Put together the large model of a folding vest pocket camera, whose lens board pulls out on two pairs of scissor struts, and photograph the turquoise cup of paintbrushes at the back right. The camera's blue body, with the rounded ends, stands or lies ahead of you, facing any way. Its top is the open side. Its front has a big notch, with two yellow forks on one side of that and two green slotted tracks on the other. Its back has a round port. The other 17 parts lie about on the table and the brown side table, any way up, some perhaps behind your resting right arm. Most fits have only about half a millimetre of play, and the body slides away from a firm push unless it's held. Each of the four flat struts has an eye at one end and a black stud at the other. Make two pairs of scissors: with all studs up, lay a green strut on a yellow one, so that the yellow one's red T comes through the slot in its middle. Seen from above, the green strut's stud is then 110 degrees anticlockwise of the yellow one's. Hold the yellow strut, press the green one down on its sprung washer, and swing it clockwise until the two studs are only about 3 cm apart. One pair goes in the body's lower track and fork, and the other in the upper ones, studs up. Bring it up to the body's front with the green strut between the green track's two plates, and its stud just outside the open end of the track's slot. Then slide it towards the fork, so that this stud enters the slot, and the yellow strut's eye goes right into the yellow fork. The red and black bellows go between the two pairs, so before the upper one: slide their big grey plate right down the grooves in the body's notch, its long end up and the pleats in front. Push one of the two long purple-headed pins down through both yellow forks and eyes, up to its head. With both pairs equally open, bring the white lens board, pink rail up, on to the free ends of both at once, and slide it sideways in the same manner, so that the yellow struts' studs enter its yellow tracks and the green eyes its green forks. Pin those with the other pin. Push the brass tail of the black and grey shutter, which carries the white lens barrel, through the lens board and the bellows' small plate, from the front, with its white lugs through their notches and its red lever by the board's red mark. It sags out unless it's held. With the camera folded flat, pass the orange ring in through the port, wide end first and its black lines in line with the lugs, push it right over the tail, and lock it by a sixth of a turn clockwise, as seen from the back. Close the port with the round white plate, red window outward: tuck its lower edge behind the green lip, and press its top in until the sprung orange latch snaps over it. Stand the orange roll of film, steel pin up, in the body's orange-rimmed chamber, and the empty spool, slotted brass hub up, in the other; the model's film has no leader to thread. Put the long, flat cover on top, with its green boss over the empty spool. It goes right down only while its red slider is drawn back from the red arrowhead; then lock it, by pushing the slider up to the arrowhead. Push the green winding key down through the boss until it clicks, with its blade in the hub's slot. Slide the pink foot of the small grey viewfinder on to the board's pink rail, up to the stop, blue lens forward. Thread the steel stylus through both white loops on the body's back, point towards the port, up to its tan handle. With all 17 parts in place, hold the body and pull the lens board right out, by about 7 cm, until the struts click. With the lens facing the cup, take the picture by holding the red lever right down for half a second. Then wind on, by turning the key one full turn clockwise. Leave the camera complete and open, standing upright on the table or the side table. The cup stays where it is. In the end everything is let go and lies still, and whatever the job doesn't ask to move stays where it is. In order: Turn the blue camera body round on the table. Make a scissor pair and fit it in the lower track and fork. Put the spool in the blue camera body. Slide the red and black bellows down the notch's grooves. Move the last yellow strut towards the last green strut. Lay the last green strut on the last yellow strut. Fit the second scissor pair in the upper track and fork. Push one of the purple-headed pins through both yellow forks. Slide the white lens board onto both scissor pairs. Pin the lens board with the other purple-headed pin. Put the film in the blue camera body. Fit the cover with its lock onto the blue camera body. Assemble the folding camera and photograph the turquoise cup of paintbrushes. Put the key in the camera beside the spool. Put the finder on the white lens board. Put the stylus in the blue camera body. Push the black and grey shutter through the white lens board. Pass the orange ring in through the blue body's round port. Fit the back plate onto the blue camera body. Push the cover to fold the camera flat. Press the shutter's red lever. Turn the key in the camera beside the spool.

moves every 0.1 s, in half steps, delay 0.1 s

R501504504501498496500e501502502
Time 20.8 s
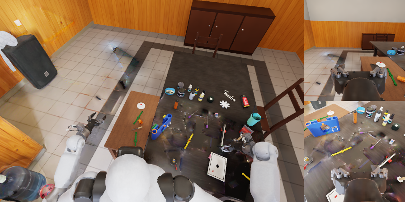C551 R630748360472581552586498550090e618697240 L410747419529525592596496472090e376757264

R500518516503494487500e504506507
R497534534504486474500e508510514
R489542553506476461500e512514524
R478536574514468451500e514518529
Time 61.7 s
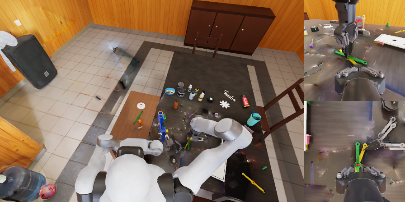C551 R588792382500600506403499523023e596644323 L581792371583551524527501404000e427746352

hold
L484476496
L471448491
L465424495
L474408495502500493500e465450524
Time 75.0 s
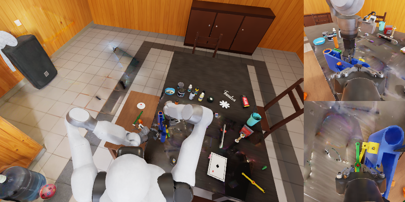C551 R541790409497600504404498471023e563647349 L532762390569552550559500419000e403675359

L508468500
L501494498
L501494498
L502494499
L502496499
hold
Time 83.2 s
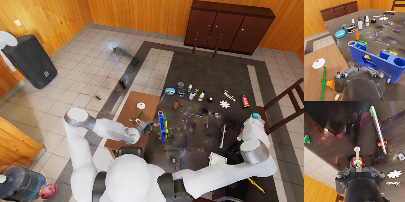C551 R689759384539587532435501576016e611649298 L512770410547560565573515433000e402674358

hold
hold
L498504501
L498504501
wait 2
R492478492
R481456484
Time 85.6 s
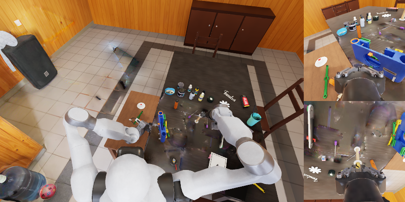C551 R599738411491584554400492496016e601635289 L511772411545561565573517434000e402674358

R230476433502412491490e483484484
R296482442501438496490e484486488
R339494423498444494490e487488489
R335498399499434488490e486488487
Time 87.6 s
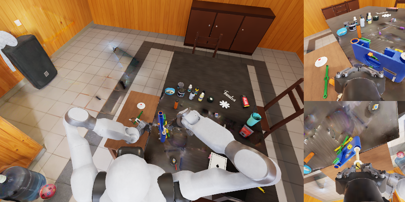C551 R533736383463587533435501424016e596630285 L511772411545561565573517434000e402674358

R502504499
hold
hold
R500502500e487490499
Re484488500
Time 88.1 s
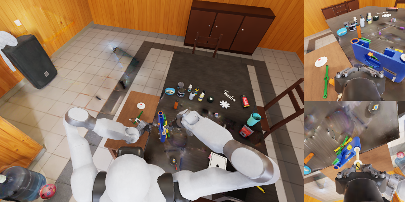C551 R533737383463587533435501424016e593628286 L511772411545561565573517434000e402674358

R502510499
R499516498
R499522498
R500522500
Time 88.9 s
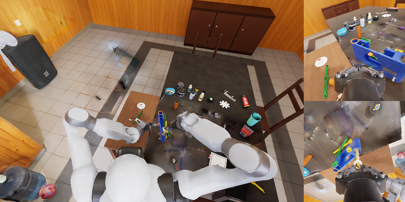C551 R533743383463587533435501424016e592628289 L511772411545561565573517434000e402674358

R499522498
R499520498
R500520500
R500520500
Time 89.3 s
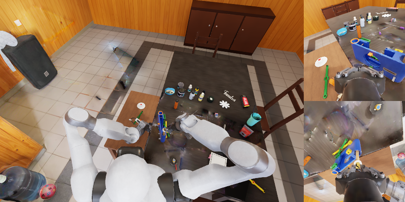C551 R533747383463587533435501424016e593629292 L511772411545561565573517434000e402674358

R500522500
R500522500
R499520498
R499520498
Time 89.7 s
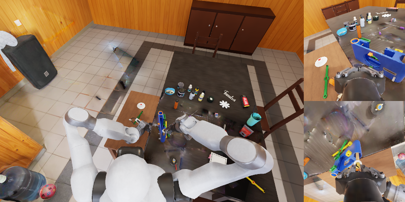C551 R533751383463587533435501424016e594630295 L511772411545561565573517434000e402674358

R500520500
R500522500
R500520500
R499520498
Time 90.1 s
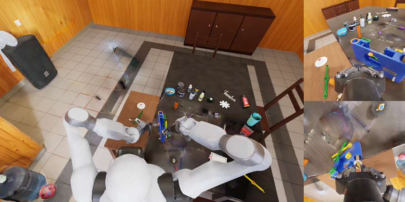C551 R533755383463587533435501424016e594631298 L511772411545561565573517434000e402674358

R499520498
R499520498
R500518500
R500516500
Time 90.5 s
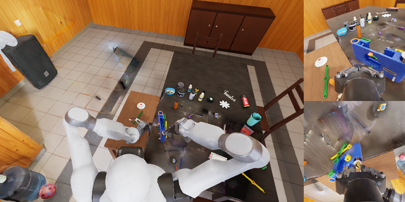C551 R533759383463587533435501424016e595632301 L511772411545561565573517434000e402674358

R500516500
R500514500
R500510500
R498508501
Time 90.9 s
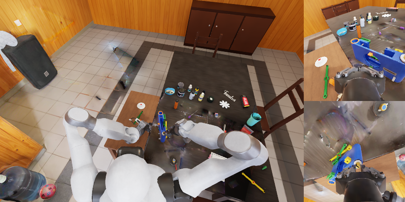C551 R533762383463587532435501424016e595633303 L511772411545561565573517434000e402674358

R498510501
R500510500
R500508500
R500508500
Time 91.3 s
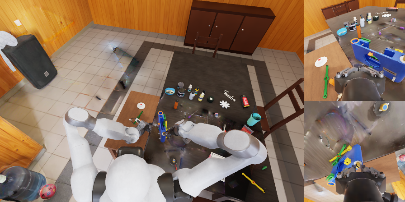C551 R533764383463587532435501424016e595634305 L511772411545561565573517434000e402674358

R500510500
R498510501
R498510501
R498510501
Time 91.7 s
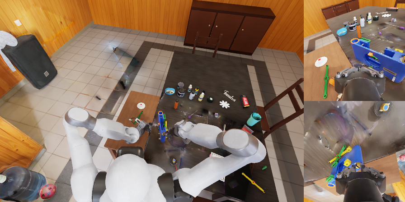C551 R533765383464587532435501424016e596634306 L511772411545561565573517434000e402674358

R500510500
R500508500
R501506498
R501506496
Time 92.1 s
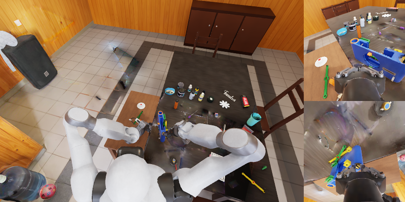C551 R533766383463587533435501424016e596635307 L511772411545561565573517434000e402674358

R503506495
R503506495
R503506495
R503506495
R503506495
R503506495
R501502498500500500514
R500498500
hold
R501502498498500499495
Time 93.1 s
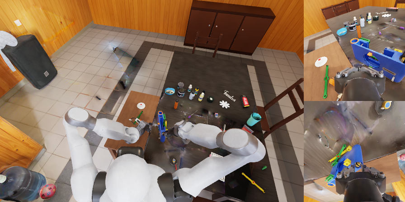C551 R532766384463586534435502424023e596635306 L511772411545561565573517434000e402674358

R515472486498500499494
R528442474
R521454486
R507486496
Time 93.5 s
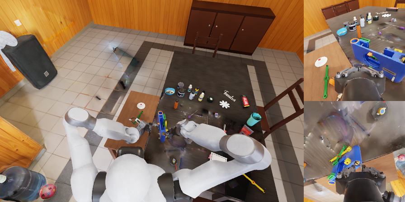C551 R535759381463587532435501424018e596632299 L511772411545561565573517434000e402674358

hold
hold
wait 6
R509498518503506503500e504504501
R535496563507524511500e515516510
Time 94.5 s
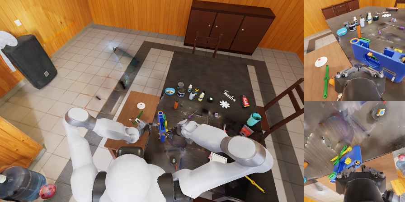C551 R536758381463587533435501424018e597632297 L511772411545561565573517434000e402674358

R587498624513548519500e527532524
R654506668518570522500e538546535
R736522680520590520500e545560538
R819540660521604515500e549570537
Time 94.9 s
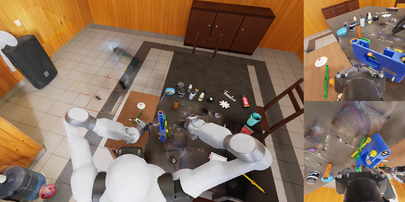C551 R557758407469577555411497455018e602639302 L511772411545561565573517434000e402674358

R716532584510564506500e528544521
R755544542508570500500e530548519
R855556512516598498500e538564519
R772552488509570496500e528550513
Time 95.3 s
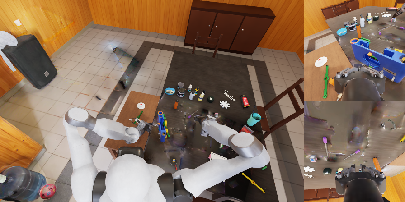C551 R612765425504569572401493512018e609649307 L511772411545561565573517434000e402674358

R758548442504566491500e525546510
R813538401509584485500e529556507
R730536408503558487500e523544502
R679522403501546487500e516534500
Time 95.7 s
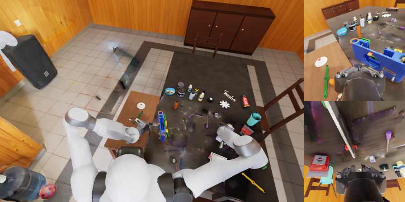C551 R670775412545564562421497561018e615660308 L511772411545561565573517434000e402674358

R679508395505550486500e515532500
R649514397501540487500e514530498
R559504458498516494500e506512498
R515496494
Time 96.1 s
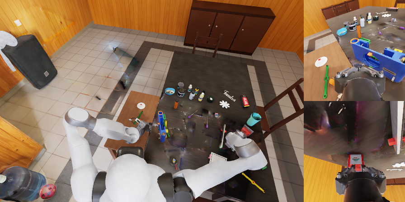C551 R698778394566559548440501580018e617666308 L511772411545561565573517434000e402674358

hold
hold
hold
R507508504500500500540
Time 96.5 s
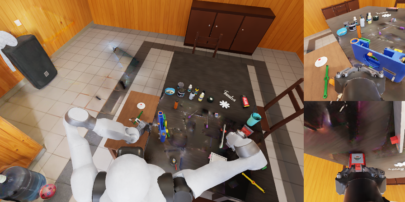C551 R699777394566558547441502581018e618666308 L511772411545561565573517434000e402674358

R515512509500500500540
R512510505500500500540
R510508508500500500533
R511510510500498500522
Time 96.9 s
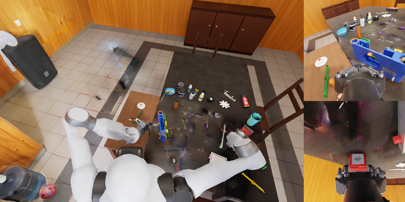C551 R701779395566558547441502581064e618668309 L511772411545561565573517434000e402674358

R512512507500498500511
R512510505
R510510508
R508508508
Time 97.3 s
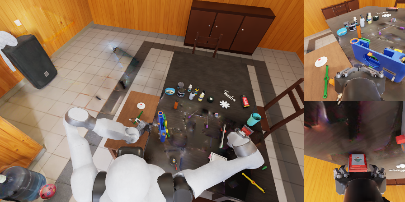C551 R703781397566558548441502580080e618671311 L511772411545561565573517434000e402674358

R507508504
R507508504
R507508504
R507506504
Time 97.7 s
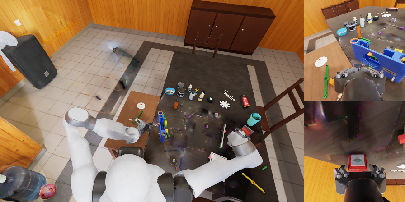C551 R705782398566558548440502580080e619673312 L511772411545561565573517434000e402674358

R507506504
R507506504
R505508503
R505508503
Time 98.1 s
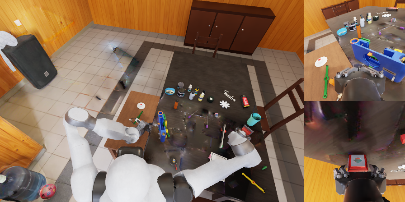C551 R706783399566558548441502580080e619674313 L511772411545561565573517434000e402674358

R505508505
R507506504
R507506504
R505504505
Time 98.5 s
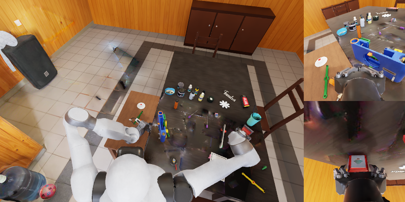C551 R708784400566558547441502580080e619676314 L511772411545561565573517434000e402674358

R503504505
R501502504
hold
hold
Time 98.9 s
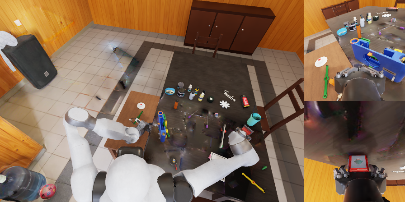C551 R708785400566558547441502581080e619677315 L511772411545561565573517434000e402674358

hold
R499500502500500500460
R499502502500500500460
R499500502500500500460
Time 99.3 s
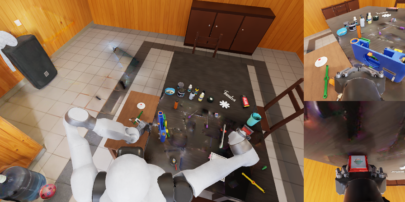C551 R708785400566558547441502580069e619677315 L511772411545561565573517434000e402674358

R500500500500500500460
R500500500500500500460
R500500500500500500460
R500466500
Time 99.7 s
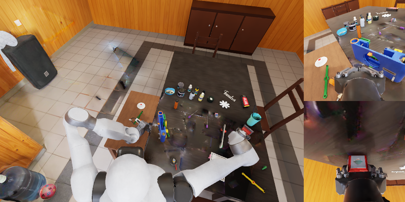C551 R708785400566558548441502580068e618676315 L511772411545561565573517434000e402674358

R500430500
R502442506
R499480502
R499504496
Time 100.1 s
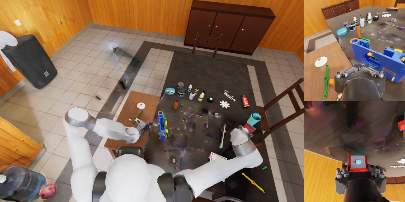C551 R708776401566558548441501580068e618671312 L511772411545561565573517434000e403674358

hold
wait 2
L499504511502496506500e517500508
L498514533503486520500e558496522
L504516553507478535500e604496533
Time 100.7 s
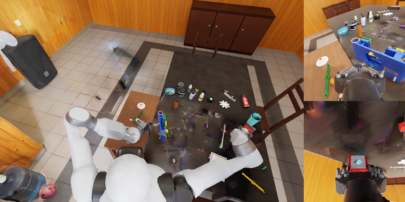C551 R708776401566558548441502580068e618671312 L510773413540563567574520436000e406674359

L516504554511476541500e628496532
L525492539510480537500e624500523
L525488522509488525500e586500511
L513492511504494509500e536502505
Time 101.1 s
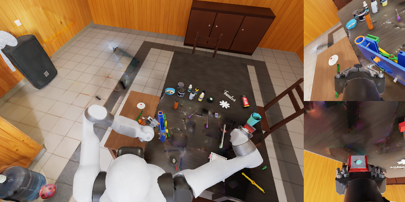C551 R708776401566558548441502580068e618671312 L513773422511565575574545450000e428673365

hold
hold
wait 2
R492498510500496500490e500498500
R469492539502484501490e498496501
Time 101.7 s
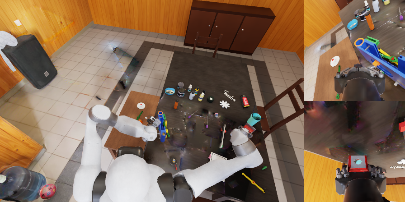C551 R708776401566558548440502580068e618671312 L513774422510565575574546451000e431673365

R434486579505468503490e497492503
R395478612507454504490e495490505
R357470631507440504490e493486506
R322466634508432506490e491484506
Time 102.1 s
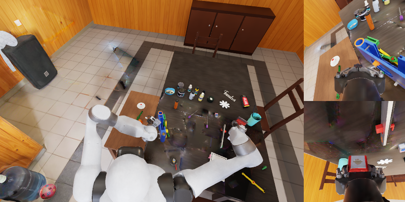C551 R693773418550557565421498562068e618670313 L513774422510565575574546451000e431674365

R292464621506426509490e489484507
R269462598504422509490e489482507
R261462567502420508490e489482507
R261466536498420509490e489482507
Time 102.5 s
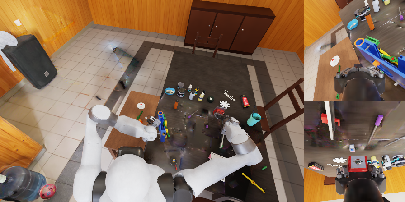C551 R649766440505556583401493511068e616667314 L513774422510565575574546451000e431674365

R275470503496426507490e489484507
R300474480495432505490e491484504
R327478463493440506490e491486504
R365482457493450504490e493488504
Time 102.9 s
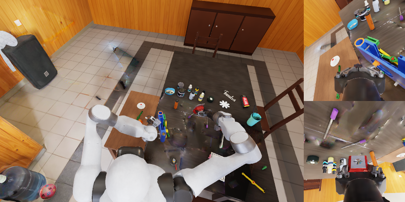C551 R606761439461558571409488460068e614664315 L513774422509565575574546451000e431674365

R403486461495464503490e494490502
R444492476497480503490e496494501
R474496488498492501490e498498501
R491498496
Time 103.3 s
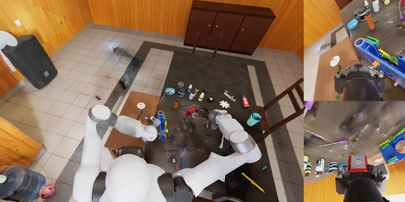C551 R590760433446560559420485442068e613662315 L513774422509565575574546451000e431674365

R494496500
R496498501
R496498501
R496498499
hold
R469490500502486499490e492496510
R397468492510454491490e476484533
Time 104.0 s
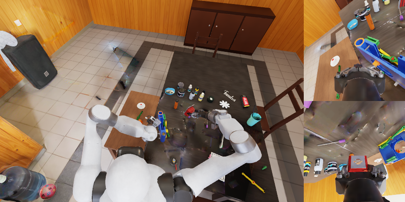C551 R588759432444560558421485440068e612661316 L513774422509565575574546451000e431674365

R319452471518416483490e453472556
R279456432517390477490e435466573
R301482395510384475490e429472575
R355500391505398478490e434482565
